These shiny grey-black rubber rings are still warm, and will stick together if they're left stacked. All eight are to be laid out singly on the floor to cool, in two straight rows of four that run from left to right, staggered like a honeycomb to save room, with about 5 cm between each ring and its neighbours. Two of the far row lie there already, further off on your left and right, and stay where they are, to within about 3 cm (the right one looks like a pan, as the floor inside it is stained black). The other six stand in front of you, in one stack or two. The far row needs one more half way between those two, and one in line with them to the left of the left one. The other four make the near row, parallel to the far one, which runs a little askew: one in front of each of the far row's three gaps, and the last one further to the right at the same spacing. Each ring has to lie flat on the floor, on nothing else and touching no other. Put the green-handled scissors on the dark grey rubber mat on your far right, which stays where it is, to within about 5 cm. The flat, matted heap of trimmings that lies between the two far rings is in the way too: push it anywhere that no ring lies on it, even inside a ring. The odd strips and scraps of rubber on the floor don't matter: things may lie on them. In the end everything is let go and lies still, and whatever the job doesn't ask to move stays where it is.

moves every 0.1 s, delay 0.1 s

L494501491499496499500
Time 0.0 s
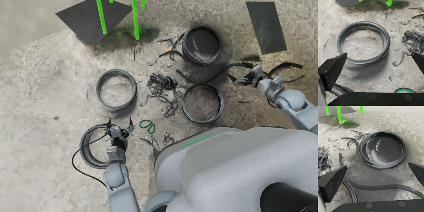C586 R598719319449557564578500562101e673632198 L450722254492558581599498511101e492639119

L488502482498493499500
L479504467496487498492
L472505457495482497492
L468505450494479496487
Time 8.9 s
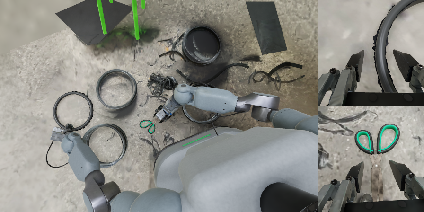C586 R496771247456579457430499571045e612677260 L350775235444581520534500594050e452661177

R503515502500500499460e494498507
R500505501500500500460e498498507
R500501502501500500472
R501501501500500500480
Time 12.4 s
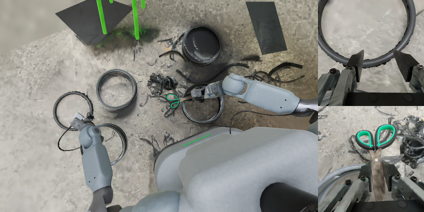C586 R541750281439579490484500599020e661656250 L390762256456584533564503576050e456658158

R557501540500521500490e525478475 L564497533499515498500
R558502540500521499490e520480475 L564496533498515498505
R560503540500521499490 L562496533498515499505e494500509
R560502541501521499490 L563495536499516498500e492500513
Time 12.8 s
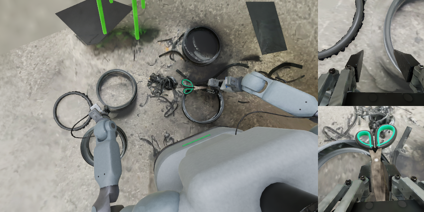C586 R563750298439579508514501599020e671647241 L415762268466586538579504561052e458659159

R561502541501521499490 L561495533499516499500
R560502541500521499490 L561495533499515499500
R561503542500521498490 L564496533498515498500
R561506542500522499490 L562495534498515499500e492504528
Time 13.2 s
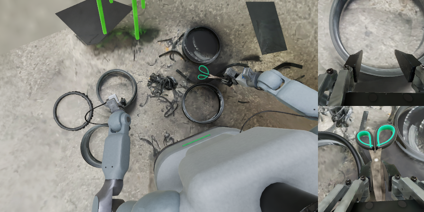C586 R586750315444579526543501590020e675642234 L440761281477588542591504542054e456661165

R560508541500522499490 L561494535499515499500e490503531
R560511539500521499490 L561495534499516499500
R560511541501521499490 L561495533499515499500
R561513541500522499490 L562495533498515498500
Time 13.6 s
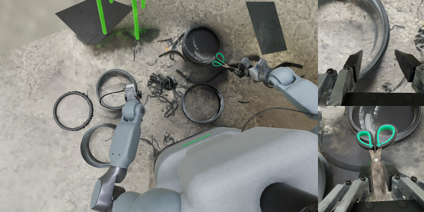C586 R608753331455579542569501573020e674643230 L464759294487589544598503522054e455664178

R560512541500522499490 L560496532498515498500e493501546
R560511542500521499490 L559496533499515499505
R560511542500521499490 L558497532499515500505
R561511542500522499490 L554497528498514499500e494490557
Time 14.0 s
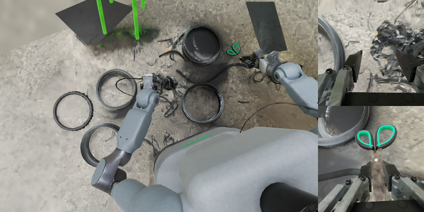C586 R631758347469579553587501549020e669650232 L490758307499590543600501500057e455665195

R561511541500522499490 L546497526498513500500e495487555
R561511541500522499490 L529498520499509501500
R561511541501522499490 L521499513500506501500
R560511540501522500490 L508501504
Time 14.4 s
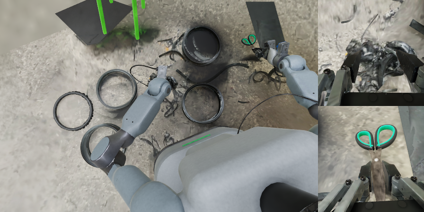C586 R654762364488579560598500520020e662657240 L507757316507591541599500485059e454662213

R560512538500522500490 L503501501e491488515
R553517533499519500490 Le487484516
R545522528499516500490 L495500501
R526528512499509499490 L497500500
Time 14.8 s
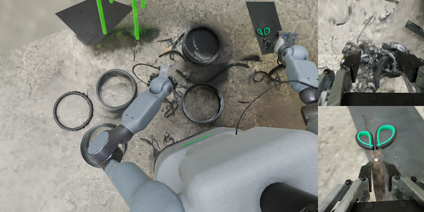C586 R675767380504578562600500493020e653661256 L509757317507591541599500483059e452659218

R511530499499503499490
R504522493498501500521 Le492488511
R504510494498501500521 Le492488511
R504503496499500500518 L497499502
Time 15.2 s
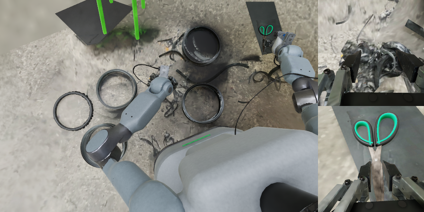C586 R679775382508578562599500487028e646661268 L509757317507591540599499483059e451657219

R502501497499499500506
R502501498
R502501498
R501501498
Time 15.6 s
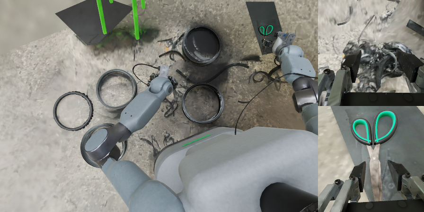C586 R679775382507579561599500488039e646661268 L509757317507591541599500483059e450656220

hold
hold
hold
hold
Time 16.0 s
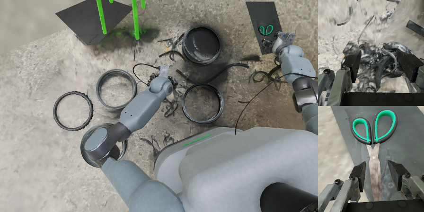C586 R680775382507579561599500488039e646661268 L509757317507591541599500483059e451656221

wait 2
L500514507
L501528514
L502539516499499500500
L500544516e523504527
L497537509e517501522
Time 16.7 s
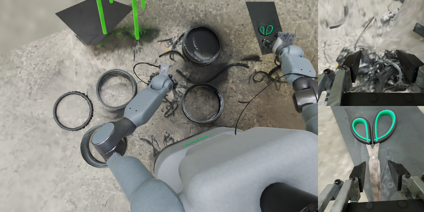C586 R680776381507579561599500488039e646661268 L510768322508591541599499484059e456658226

L494528503
L494514484
L496504468
L496500453
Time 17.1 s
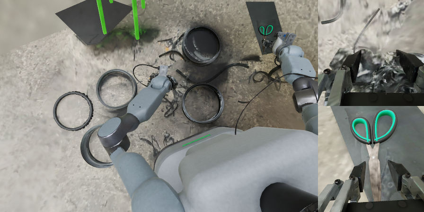C586 R680776381507579561599500488039e646661268 L507776321506591541599500485059e458658229

L498500448
L500500445
L501499445
L500500449
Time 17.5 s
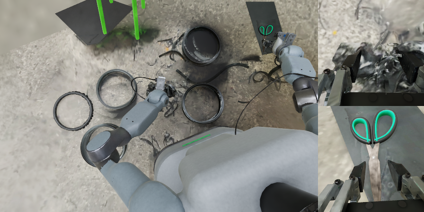C586 R680776381507579561599500488039e646661268 L504775303506591542599501485059e449657216

L500501454
L503493478
L506485498
L509492522
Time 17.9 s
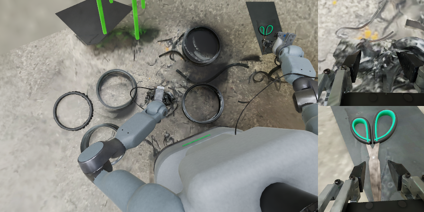C586 R680776381507579561599500488039e646661268 L503773291506591540599500485059e445655209

L508503538
L505514526
L499519509
L496513488
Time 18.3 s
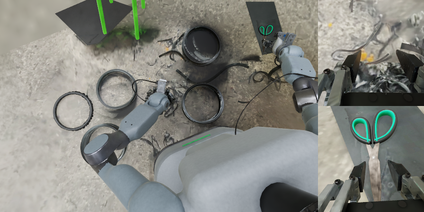C586 R680776381507579561599500488039e646661268 L505775301507591541599500484059e448657214

L498506475
L497501464
L498498459
L499498455
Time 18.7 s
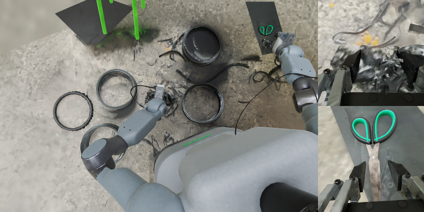C586 R680776381507579561599500488039e646661268 L502777292506591541599500485059e446656209

L499499453
L499500451
L498500450
L499501454
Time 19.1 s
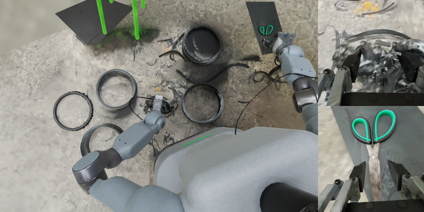C586 R680776381507579561599500488039e646661268 L500775277506590542599500485059e440652199

L499503458
L502494473
L502485483e494493484
L504473492e493490484
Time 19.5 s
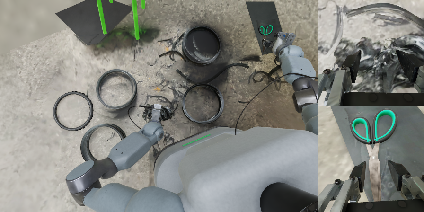C586 R680776381507579561599500488039e646661268 L499773265506591541599500484059e437648192

L504463500
L506464502
L505470502
L504483503
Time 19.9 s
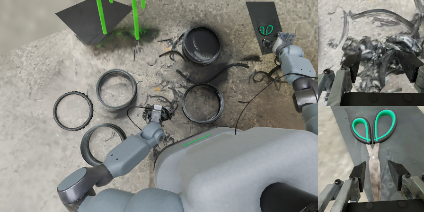C586 R680776381507579561599500488039e646661268 L499761263506592540599500484059e434644187

L503493502
L502499501
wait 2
R499485499 L491497493501497500500
R497470497 L480494485501494500500
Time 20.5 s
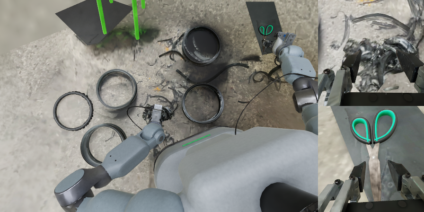C586 R680775381507579560599500488039e647661266 L499758264506591541599500485059e432641185

R480466484501495499500 L464492471501489501500
R461473470502491500500 L458490465502486501500
R451483458501489500505 L454490459502486501500
R450485456500489500505 L454489460502486501500
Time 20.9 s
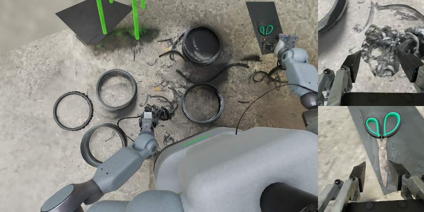C586 R671765371504580560600499495040e656661246 L483754253498590544600502502059e428631175

R450485457500490501506 L453488459502485501500e495463468
R451485456501490501500 L454488460503485500500e497463471
R452486455501490500500e515482460 L453490459502485500500
R453486455500490500500e516479465 L452490459502485501500
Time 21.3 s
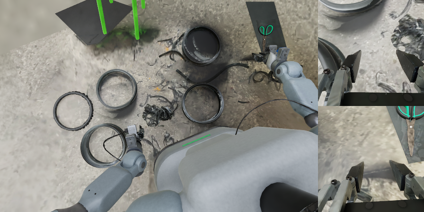C586 R653761352495580560600499509046e661658227 L463749237487588546597502524059e426616164

R451486455500489500500 L452490460502485502500
R451486455500489501500 L452492457502486501500
R451488453500490501507 L451492457502486501500
R453487454500490500507 L449493457501485502500
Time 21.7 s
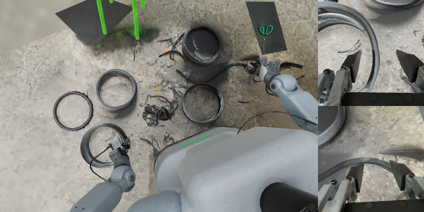C586 R634756334486580558597499524047e666650214 L443745222475585546589502545059e425602160

R452487453499490500507e509480479 L450492458501485502500
R452487454500490501500e509480482 L450492458502486501500
R452487454500490501500 L449492457502486501500
R453488453499490500500 L448492457502485502500
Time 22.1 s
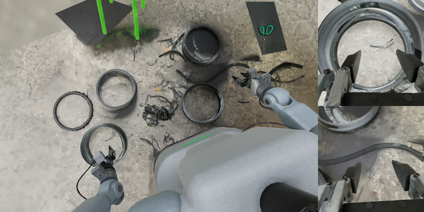C586 R616751315479581555593499537054e669642205 L423741206465583542577500564059e425592159

R455487456499491501500 L450491459502486502500
R457488458500492501500 L452491460501487502500
R468491469500494500505 L461493468501490502500
R476494478499496501505 L471495477501492502500
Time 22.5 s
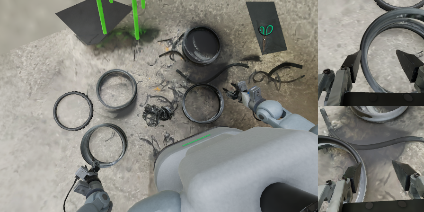C586 R599747297472581551587499549055e670637199 L403738191455581537562499578059e425587160

R490496491 L486498488500496501500
R497499497 L495499496
hold
hold
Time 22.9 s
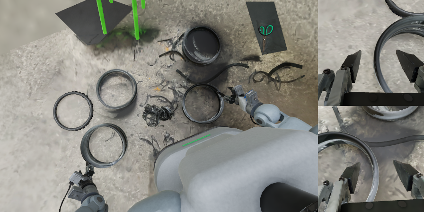C586 R595746293470581550586500551059e670637198 L398737186452581534558500582059e425587160

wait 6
R500516500501500500496 L500516499
R499532500 L500532499
R501544496499500500484 L501542499500500499484
R501545497499499500486 L497541498500500500484
R502537498499499499480 L496533497500500501478
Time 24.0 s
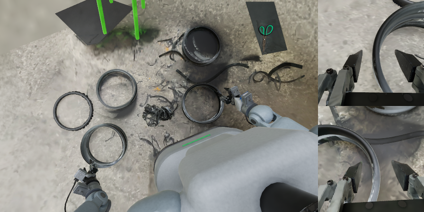C586 R594758294470580551586500551049e667643200 L398750186453581535558499581050e425597160

R502529498499500499487 L497525498500500501486
R501515499499500500460 L497512497499500501460
R501506498499500500466 L498504498499500500465
R500501499500500500478 L499501498500499500478
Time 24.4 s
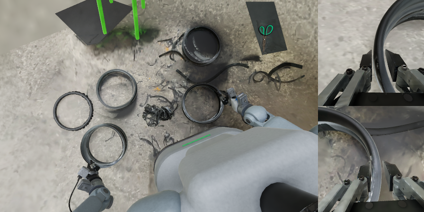C586 R595767293470581551586500552018e664648202 L398758186453581535559499581017e425607160

R501500500500500500486 L499500498500499500488
R502500500500500500487 L499500499500500500489
R501500500500500500487 L499500499500500500489
hold
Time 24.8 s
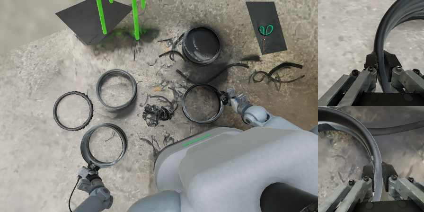C586 R595767293470581551586500552013e664647202 L398758186453581535558499581012e425606160

hold
R501487500 L499486499
R501473500 L500472499
R497463502 L500465501
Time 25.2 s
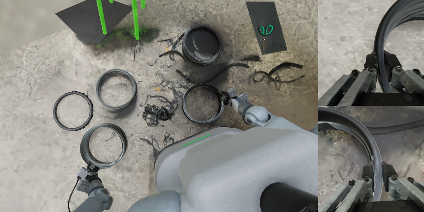C586 R596765292471582550586499552013e665646201 L397755185452581534558500581012e425603160

R494460503 L504466504
R494475503 L504480504
R495489503 L503493504
R497497501 L504500504
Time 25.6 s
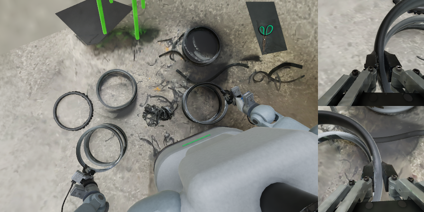C586 R596754293470581550586499552013e668640200 L397744185452581534558500581012e425593159

R497498501 L502500503
R497497501 L502500503
R497498501 L502500503
R498498501 L501500503
